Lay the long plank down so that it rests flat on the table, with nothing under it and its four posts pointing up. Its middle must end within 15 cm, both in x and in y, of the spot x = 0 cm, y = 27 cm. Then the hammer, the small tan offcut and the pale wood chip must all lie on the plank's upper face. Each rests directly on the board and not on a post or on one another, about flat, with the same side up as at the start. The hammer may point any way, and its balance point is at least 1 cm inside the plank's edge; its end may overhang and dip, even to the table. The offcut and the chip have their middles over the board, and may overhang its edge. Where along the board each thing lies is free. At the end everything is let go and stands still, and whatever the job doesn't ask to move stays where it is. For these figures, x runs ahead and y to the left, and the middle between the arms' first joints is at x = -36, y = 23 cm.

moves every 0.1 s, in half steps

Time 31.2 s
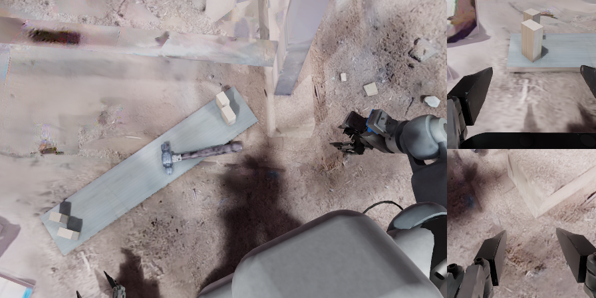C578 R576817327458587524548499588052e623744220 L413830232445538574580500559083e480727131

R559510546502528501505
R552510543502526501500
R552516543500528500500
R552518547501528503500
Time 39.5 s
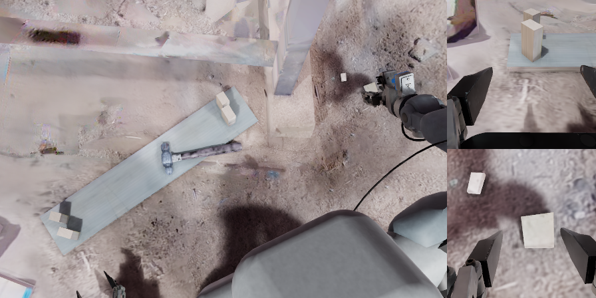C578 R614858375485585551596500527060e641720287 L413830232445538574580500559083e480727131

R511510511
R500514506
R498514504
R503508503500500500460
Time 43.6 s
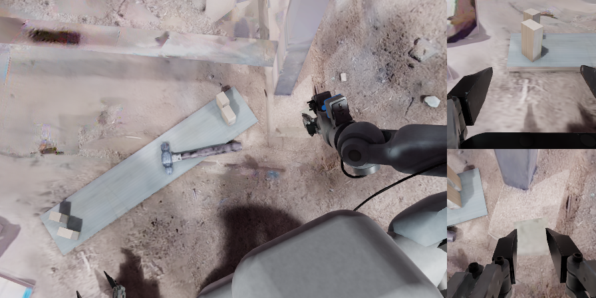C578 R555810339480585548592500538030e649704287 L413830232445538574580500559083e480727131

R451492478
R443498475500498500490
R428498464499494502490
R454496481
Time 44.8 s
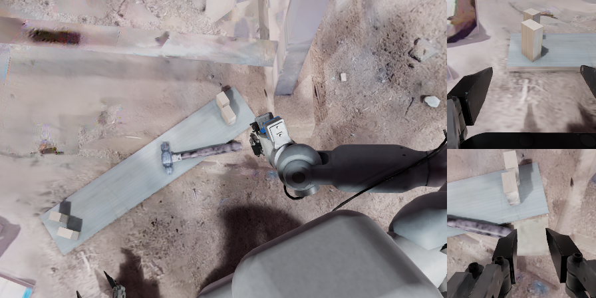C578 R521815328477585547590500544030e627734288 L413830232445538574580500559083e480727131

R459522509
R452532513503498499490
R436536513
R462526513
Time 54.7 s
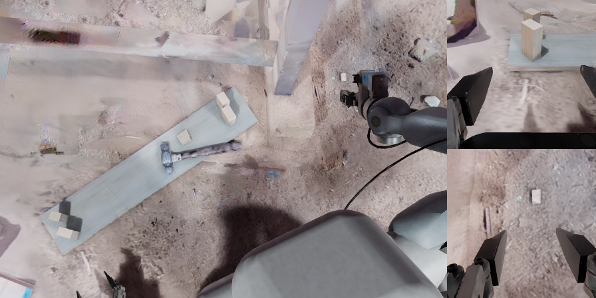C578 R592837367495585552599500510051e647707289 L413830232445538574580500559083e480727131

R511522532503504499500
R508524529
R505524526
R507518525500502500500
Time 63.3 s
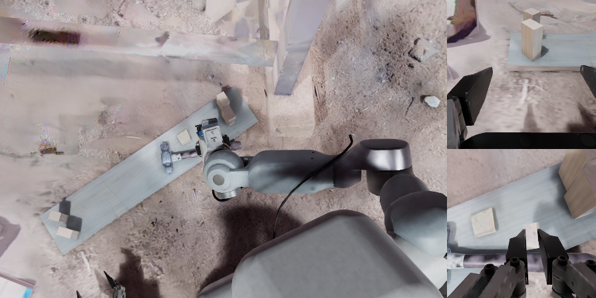C578 R489840333486585550596500527013e587752290 L413830232445538574580500559083e480727131

R492548520
R494550519
R500532515
R503526514
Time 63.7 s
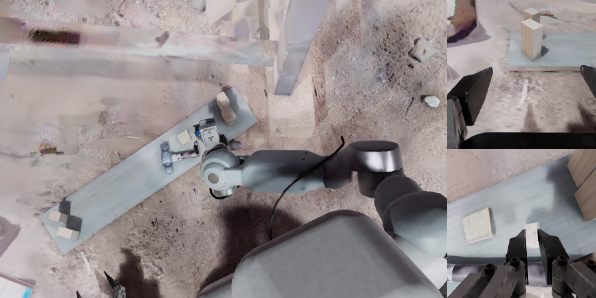C578 R487849335486585550596500527013e583753289 L413830232445538574580500559083e480727131

R501524513
R504522512
R504518512
R502516512
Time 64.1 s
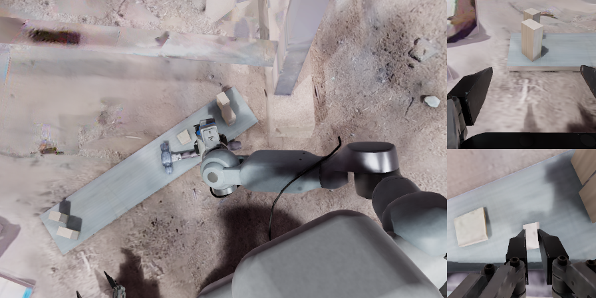C578 R487853337486585550596500527013e581753289 L413830232445538574580500559083e480727131

R503514510
R504514510e495494511
R503514510e495494511
R503510510
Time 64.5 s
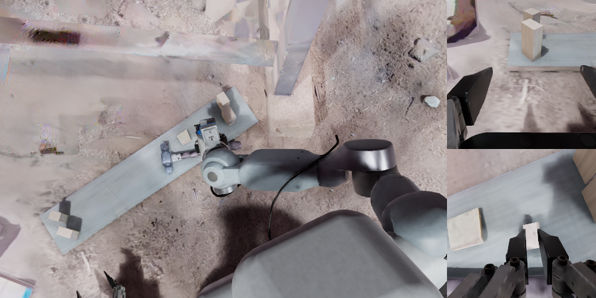C578 R488856338487585550596499527013e580753290 L413830232445538574580500559083e480727131

R502504505502500501524
R500500504502500501524
R500500504500500500520
R501500503500500500506
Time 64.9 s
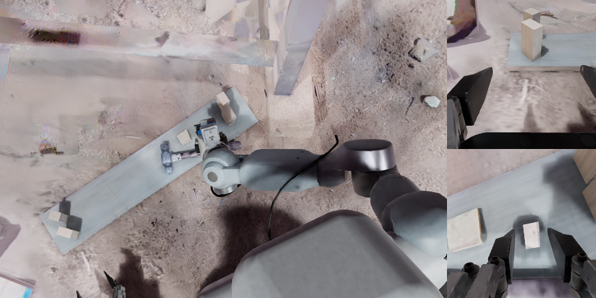C578 R488856338486585551596500527035e580753290 L413830232445538574580500559083e480727131

R503500503
R503500503
hold
hold
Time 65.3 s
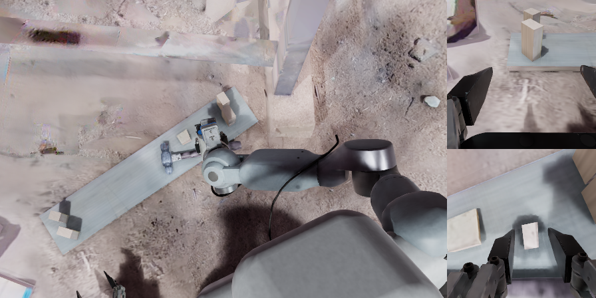C578 R488856338486585551596500527035e581753290 L413830232445538574580500559083e480727131

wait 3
R505458493
R510418487
R520408467
R533416451
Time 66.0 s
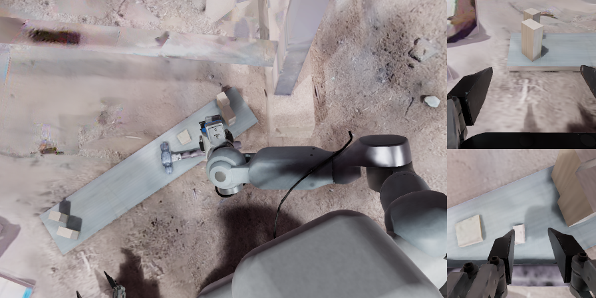C578 R493842336487585552597499526035e589751292 L413830232445538574580500559083e480727131

R550426441
R546424441
R545422443
R545422443
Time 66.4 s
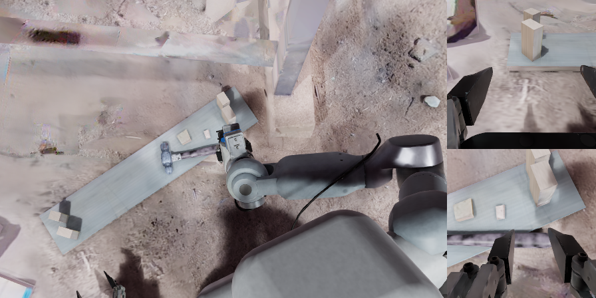C578 R505828326487585552597499526035e602747291 L413830232445538574580500559083e480727131

R524452462
R501482481
R498498495
R500502496
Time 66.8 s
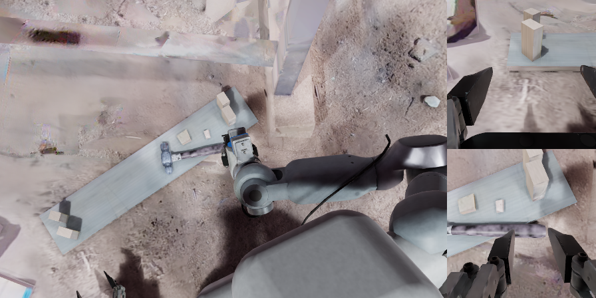C578 R506824323486585551596500527035e606746291 L413830232445538574580500559083e480727131

hold
hold
hold
hold
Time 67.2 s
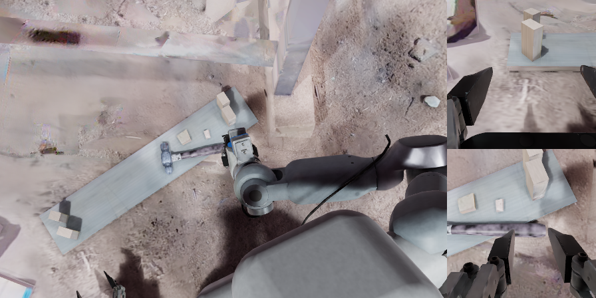C578 R506824322486585551596500527035e606746291 L413830232445538574580500559083e480727131

hold
hold
hold
hold
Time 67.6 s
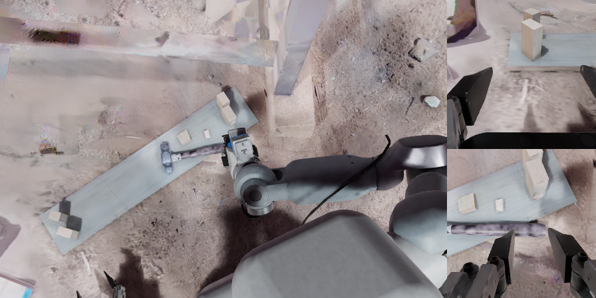C578 R506824322486585551596500527035e606746291 L413830232445538574580500559083e480727131

hold
hold
hold
hold
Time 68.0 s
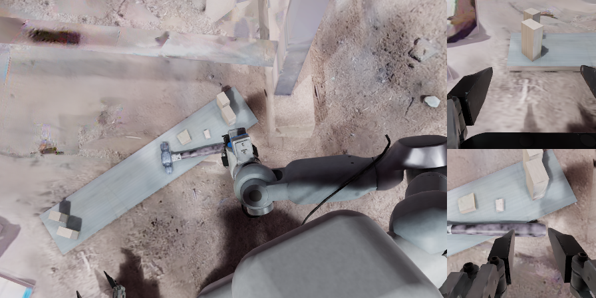C578 R506824322486585551596500527035e606746291 L413830232445538574580500559083e480727131

done
